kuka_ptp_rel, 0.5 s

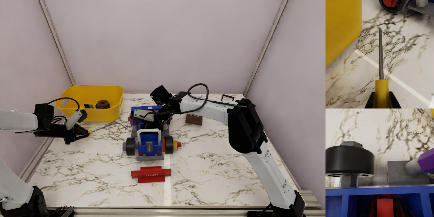R joints 48 137 119 -41 -28 -38, 338 78 85, -2 66 -75, 100 5 2, 26. L joints 12 94 44 -16 45 55, 344 361 58, 46 -60 -65, -79 -61 0, 17. Camera -161 -1 647, 76 0 -65, 0 -100 1

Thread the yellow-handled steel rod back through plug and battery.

R: PTP_REL {A1 -3.77, A2 -6.51, A3 -3.64, A4 -4.51, A5 -1.31, A6 -2.73}
R: GRIP(26.0)
L: PTP_REL {A1 -6.74, A2 8.26, A3 12.19, A4 -16.98, A5 4.27, A6 13.52}
L: GRIP(0.0)
